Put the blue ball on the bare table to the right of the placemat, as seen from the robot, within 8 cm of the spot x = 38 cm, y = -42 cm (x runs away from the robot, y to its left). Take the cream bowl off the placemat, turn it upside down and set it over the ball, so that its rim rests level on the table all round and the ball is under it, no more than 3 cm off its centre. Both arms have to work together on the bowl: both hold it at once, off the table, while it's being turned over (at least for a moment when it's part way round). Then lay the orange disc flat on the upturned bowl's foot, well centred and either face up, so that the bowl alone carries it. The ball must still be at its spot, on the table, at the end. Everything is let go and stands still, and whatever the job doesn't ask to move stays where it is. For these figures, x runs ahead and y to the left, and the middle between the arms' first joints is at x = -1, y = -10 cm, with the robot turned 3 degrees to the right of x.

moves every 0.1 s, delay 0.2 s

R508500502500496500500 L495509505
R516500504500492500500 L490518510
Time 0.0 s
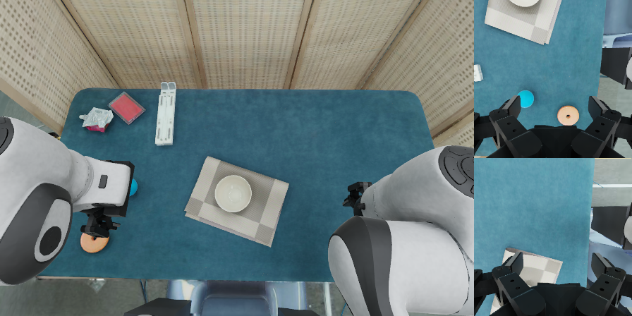C568 R561648267501600497498497400085e555559152 L433643277499600501498501400085e430560157

R526501507500487500500 L483530516
R535502508500485500500 L477542520
R539503510500484500500 L473548521497500500500
R540504511499483500500 L472551522496500501500
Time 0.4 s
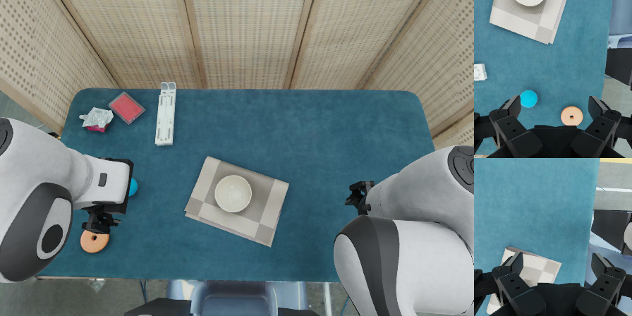C568 R563648268501600498505498400085e556559152 L432645280500600504499504400085e430559159

R540505512498482499500 L472551523496501501500
R540505512498482499500 L472550523496501502500
R530505510498487499500 L478538516497501502500
R531505510498487499500 L478537517497501502500
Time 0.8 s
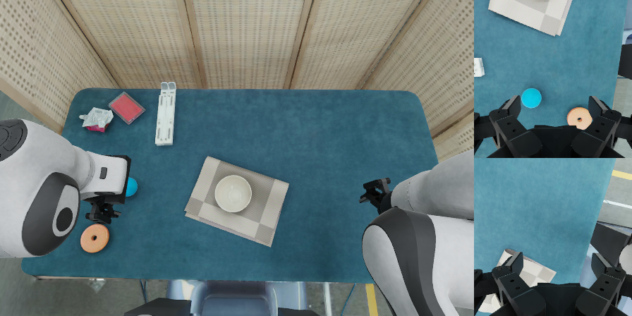C568 R573648270500600499522499402085e558558154 L426657286501600503500503400085e430555170

R533505511498485499500 L477537519498501501500
R537505511499483499500 L474539522
R530505509498487499500 L477532518497502501500
R531505509498487499500 L476535519497502501500
